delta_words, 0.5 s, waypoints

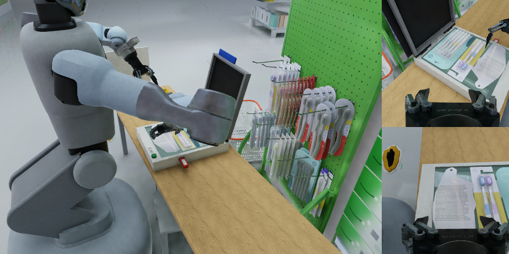R -113 700 1006, -24 81 53, 92 1 40, 98. L -186 589 1267, 57 74 -35, -52 0 -85, 76. Camera 1229, 0 54 84, 100 0 0

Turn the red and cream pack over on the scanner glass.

R left 1 down 27 away 3 tipnear 1 ccw 1 open 1 L right 0
